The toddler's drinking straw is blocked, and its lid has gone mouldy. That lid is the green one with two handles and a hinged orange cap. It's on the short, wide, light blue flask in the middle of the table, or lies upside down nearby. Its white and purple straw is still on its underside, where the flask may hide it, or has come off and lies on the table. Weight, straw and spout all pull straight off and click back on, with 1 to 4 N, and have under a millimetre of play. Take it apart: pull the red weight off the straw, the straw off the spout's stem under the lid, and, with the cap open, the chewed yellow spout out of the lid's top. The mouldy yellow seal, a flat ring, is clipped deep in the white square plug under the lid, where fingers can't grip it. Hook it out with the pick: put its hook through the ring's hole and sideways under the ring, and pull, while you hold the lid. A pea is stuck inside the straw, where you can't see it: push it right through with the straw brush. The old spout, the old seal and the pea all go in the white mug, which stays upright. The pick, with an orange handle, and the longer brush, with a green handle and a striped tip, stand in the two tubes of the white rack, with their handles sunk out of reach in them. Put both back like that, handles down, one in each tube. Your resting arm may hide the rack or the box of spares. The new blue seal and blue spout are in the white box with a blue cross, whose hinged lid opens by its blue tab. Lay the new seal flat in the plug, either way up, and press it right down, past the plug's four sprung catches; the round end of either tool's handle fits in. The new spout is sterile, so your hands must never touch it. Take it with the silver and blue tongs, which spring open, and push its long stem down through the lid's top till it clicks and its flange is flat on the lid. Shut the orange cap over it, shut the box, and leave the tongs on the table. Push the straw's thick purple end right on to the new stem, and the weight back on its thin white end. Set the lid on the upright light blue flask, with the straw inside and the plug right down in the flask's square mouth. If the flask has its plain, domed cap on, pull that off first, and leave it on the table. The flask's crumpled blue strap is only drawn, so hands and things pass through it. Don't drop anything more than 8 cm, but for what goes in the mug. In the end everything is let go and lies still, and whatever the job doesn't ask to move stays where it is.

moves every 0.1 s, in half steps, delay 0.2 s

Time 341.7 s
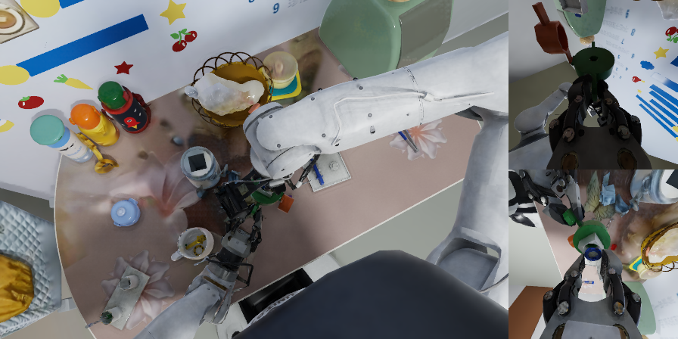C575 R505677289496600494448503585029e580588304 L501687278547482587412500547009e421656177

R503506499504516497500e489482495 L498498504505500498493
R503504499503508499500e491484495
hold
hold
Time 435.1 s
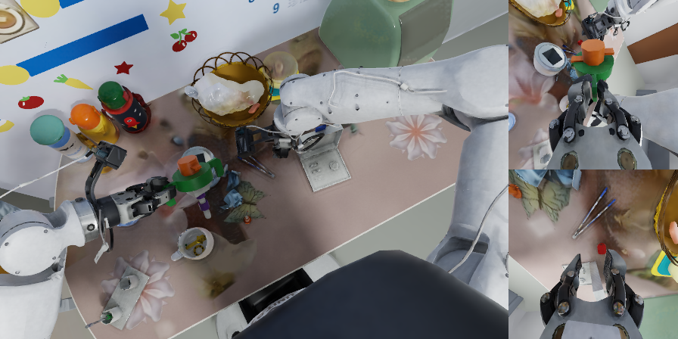C575 R511709320483598492482505598042e584603307 L456660281572554543568436466009e408637176

R512520506505492491500
R513520505503492490500
R513520505503492490500
R512520504504492493500
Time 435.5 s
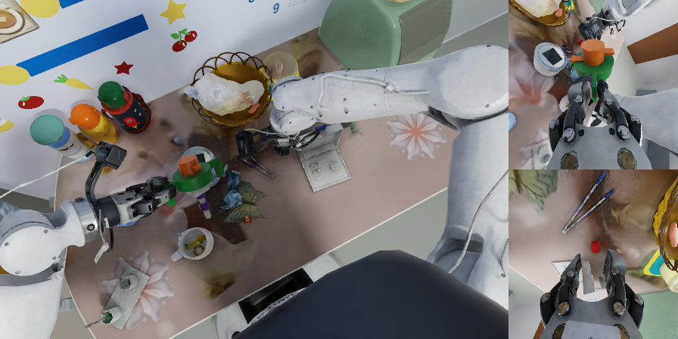C575 R513713323491599496475502597042e579604308 L456660281572554543568436466009e408637176

R512518504504492493500
R512518504502494492500
R512518504502494492500
R511516501501494494500
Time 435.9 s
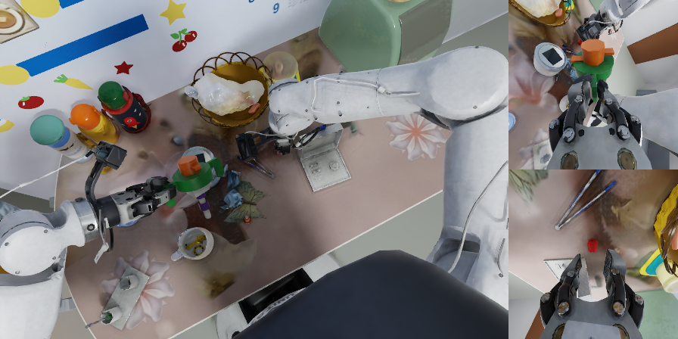C575 R514715325495600498470500596042e576604308 L456660281572554543568436466009e408637176

R508510497
R506506496
R504506496
R504506496
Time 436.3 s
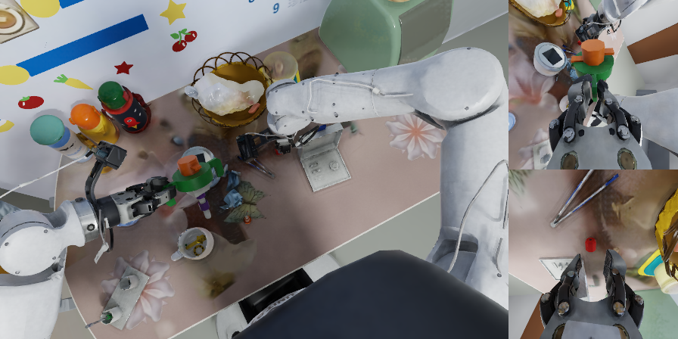C575 R515717326497600499468500595042e575605308 L456660281572554543568436466009e408637176

R504506496
R505506494
R505506494
R504504496
R504504496
R504504496
R503504495
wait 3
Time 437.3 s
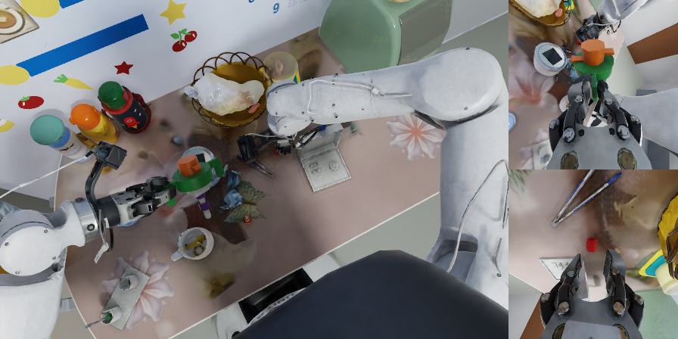C575 R515717326498600499468501595042e575605308 L456660281572554543568436466009e408637176

hold
R503520499
R504534500
R507536499
R504522502
R500518500
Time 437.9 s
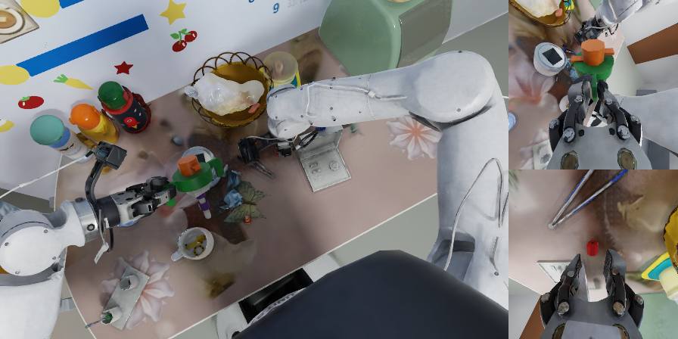C575 R516722325498600499467501595042e574607308 L456660281572554543568436466009e408637176

R499518502
R500518500
R501516503
R501512503
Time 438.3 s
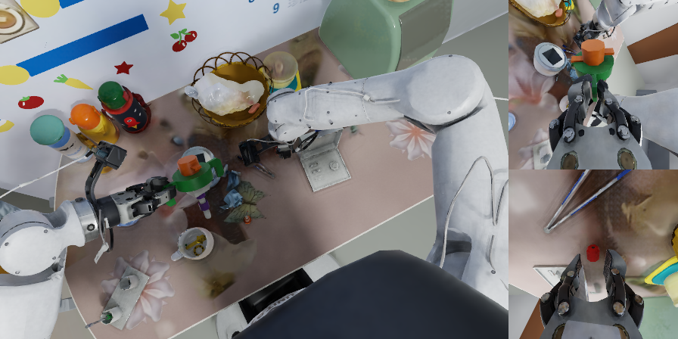C575 R516726325498600498467501595042e572610308 L456660281572554543568436466009e408637176

R501512503
R499514502
R500510500
R500504500500502500460
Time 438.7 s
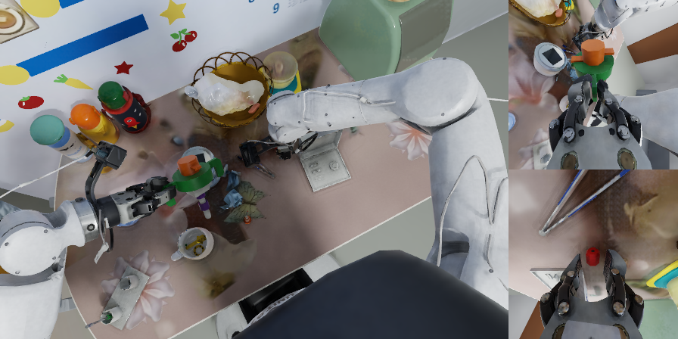C575 R516728325498600498467501595042e572611308 L456660281572554543568436466009e408637176

R499500502502502501460
R499500502500500500471
R499500502500500500476
R499500502500500500476
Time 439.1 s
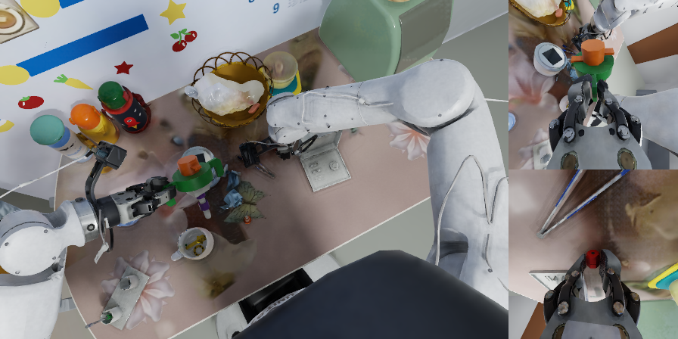C575 R516729325498600499468501595025e571612308 L456660281572554543568436466009e408637176

R499500502500500500476
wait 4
R498472499500504500490 L501500498502498501493
R495446497497506501490 L501500498504498500493
R480436499494516504490 L501502494510494503493
R471440499488524505490 L500502491518488505493
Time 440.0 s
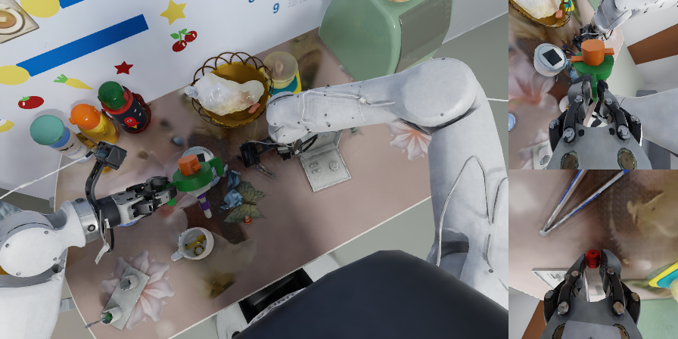C575 R517727325500600498469502595025e572611308 L457659281572554544569436465009e408637175

R465448498486528506490 L503504486522486505493
R464450500484532505490 L505506482522486505493
R463452497484534505490 L505506480522486505493
R461452498483534507490 L505504482524486505493
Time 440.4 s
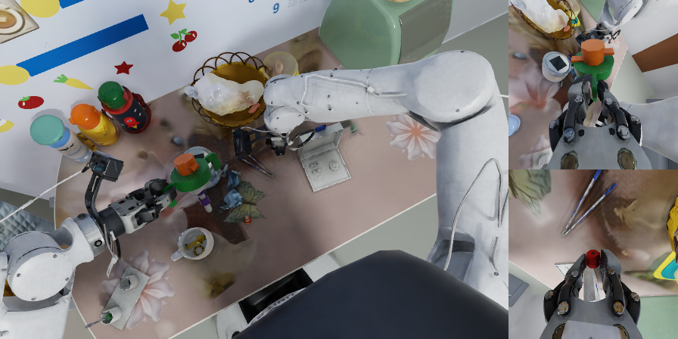C575 R512716323496599488486511598025e573607308 L457659281566548557574443463009e408637166

R459452497481532506490 L505504480524486505493
R461452498481532506490 L505504480522484505493
R460454495481532506490 L505506480522484505493
R461454494481532506490 L505506480522484505493
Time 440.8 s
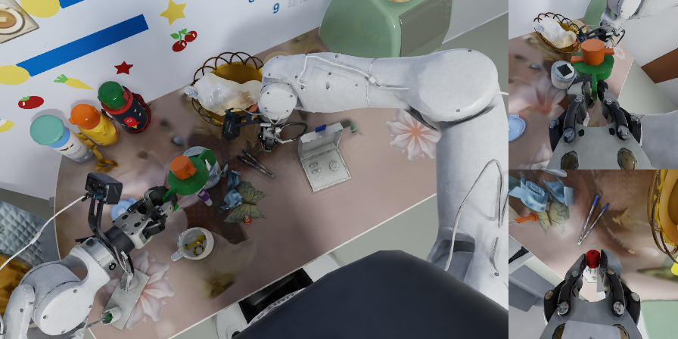C575 R505707321488596476510525596025e573606308 L457659278557538573580453462009e409636153

R461456494480532508490 L505506480522484505493
R459456493478530507490 L507506481522484505493
R460458495477530506490 L507506481523484503493
R456460494477530506490 L505508480523482503493
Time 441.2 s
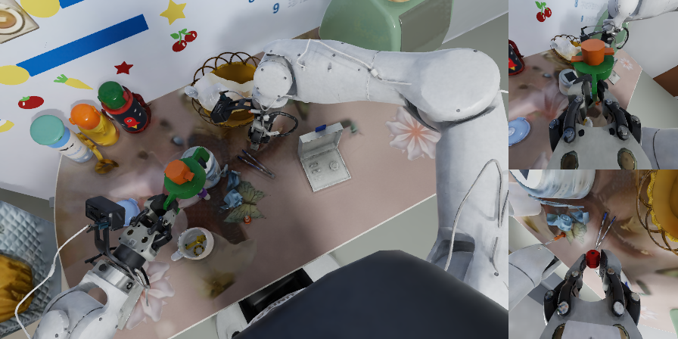C575 R497698319478591466530540587025e572606308 L457658276545526585586463465009e411633144

R455462491477530506490 L505510480522482505493
R456462489475528505490 L507508481522482505493
R454462488475528505490 L506506483523482503493
R454464488476528503490 L508506484523482503493
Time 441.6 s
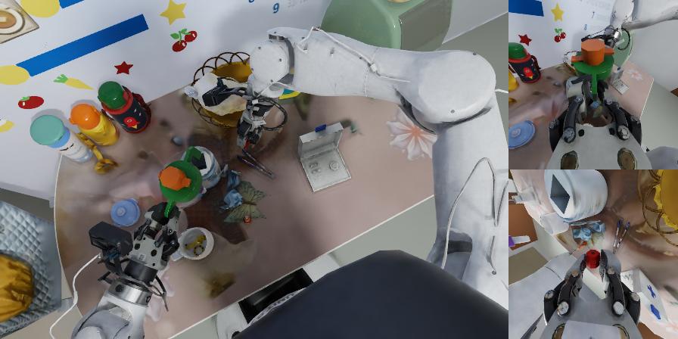C575 R488690317466583456546555570025e571608308 L456657273532510594592473471009e413633138

R454466485474526503490 L505506485523482503493
R452466485473526504490 L504506484521480502493
R451470482473526504490 L502508487521478504493e540550487
R451472482472526502490 L504508488522480505493e546556490
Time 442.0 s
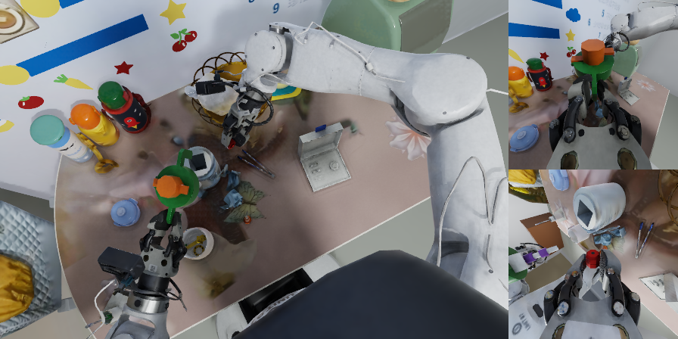C575 R479683315454573450556568547025e570610308 L457656271519493598596481480009e418639136

R448474478470526501490 L498508490523478503493
R448474478472526502490 L498508490522478505493
R450476475472524502490 L500508491522478505493
R449478472470524501490 L499506493522478505493
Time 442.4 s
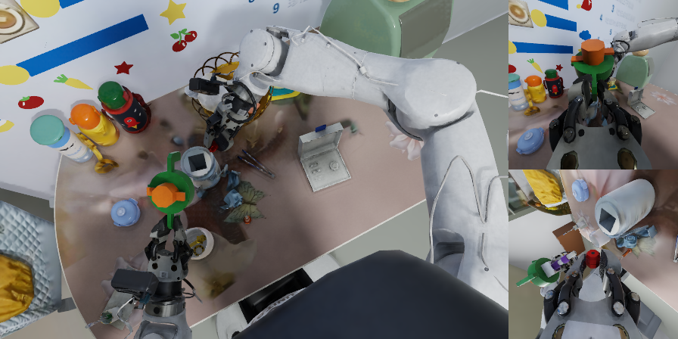C575 R469678311443562446563575521025e568613308 L456656268504476597599488493009e426649135

R448480469470524498490 L498508495522478505493
R447482467470524498490 L500506496523478507493
R452484467474520498490 L500508496521480506493
R461488471479516498490 L499508497518484505493
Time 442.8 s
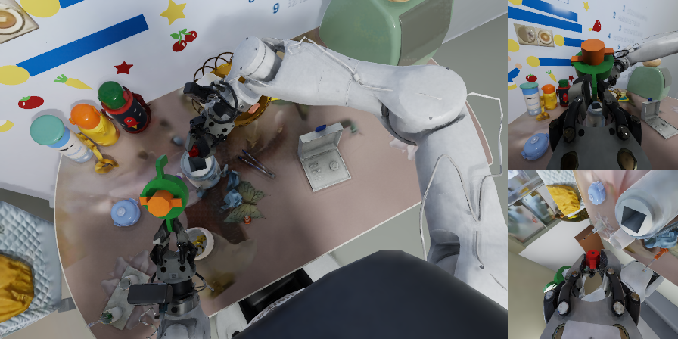C575 R458673306433551446564576492025e567617308 L455655267490459591599492507009e435658137

R467488477482514500490 L499506497513486505493
R482492486489508499490 L502504501507492504493
R486494488492506498490 L502502501505494503493
R483492489491508500490 L500500500507494504493
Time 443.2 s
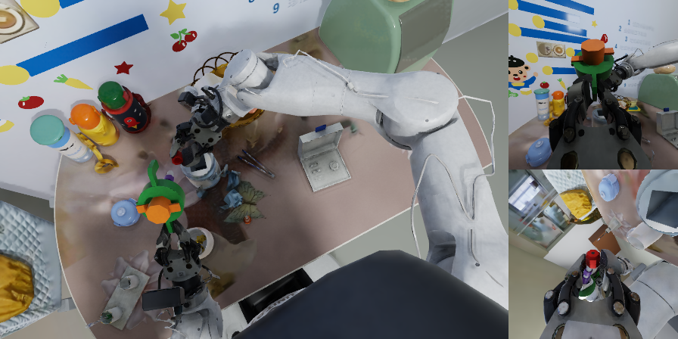C575 R451672301428544447563573474025e566620307 L455656266482448583598494517009e442665140

R483492485491506500490 L500502500507494504493
R486494488492504498490 L500502500505494503493
R487492491494504499490 L500502500505494503493
R488494492494506499490e501516498 L500500500505496503493
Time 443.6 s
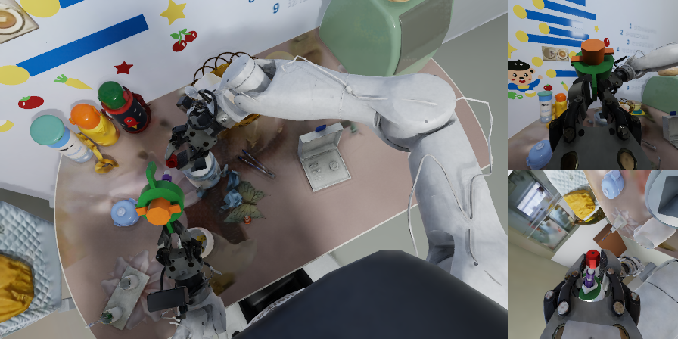C575 R448671299426542448563570466025e566622307 L454656266480444580598495521009e445667142

R488494492493506501490e504516497 L500500500505496503493
R490494493493504501490 L500500500505494503493
R495496497
R496496498
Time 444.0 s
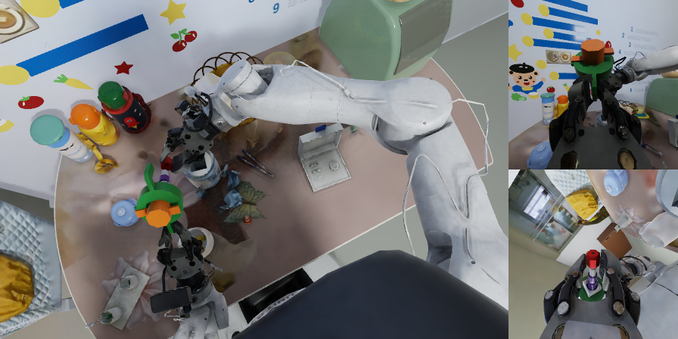C575 R446670298424540449562568461025e565624306 L454656265478440577597496524009e447668143

R497496501
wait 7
R501498494497498501490
R501496489493498501490
R500496491495498502490
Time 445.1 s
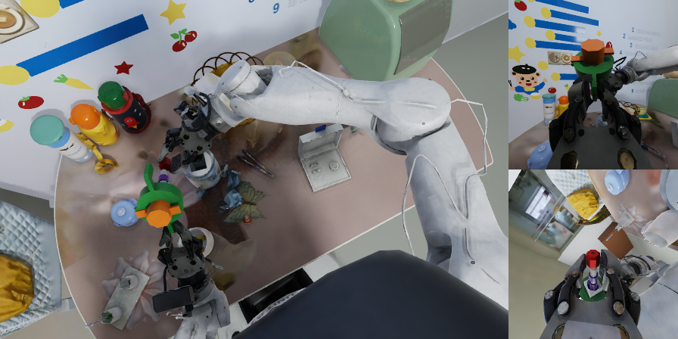C575 R445670297424539449562567460025e565624306 L454656265477440576597496525009e448669144

R500500496
hold
hold
hold
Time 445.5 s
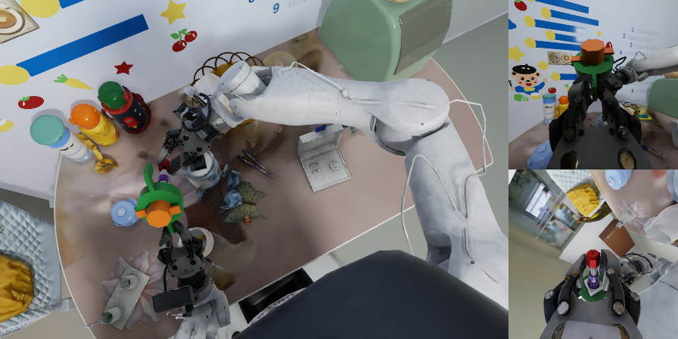C575 R445669296424537447562567459025e565625306 L454656265477440576597496525009e448669144

R503496495
R503492490
R505492491
R504490493
R504488493
R504488493
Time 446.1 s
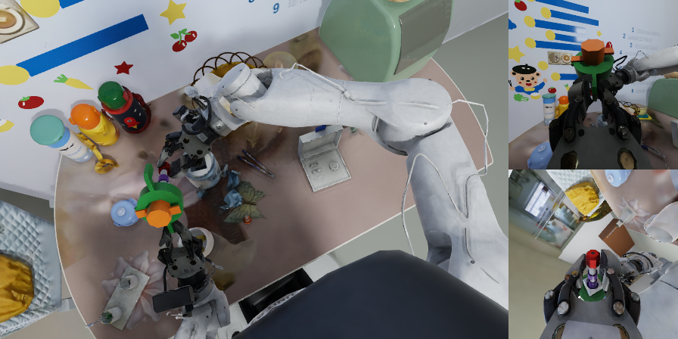C575 R446668294424537447562567459025e566625306 L454656265477440576597496525009e448669144

R504490493
R504488493
R504490493
R503490495
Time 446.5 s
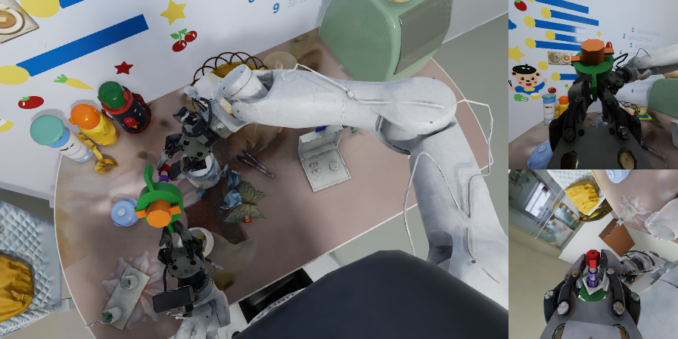C575 R446667292424537447562567459025e567624307 L454656265477440576597496525009e448669144

R503490495
R503488495
R503490495
R504494497
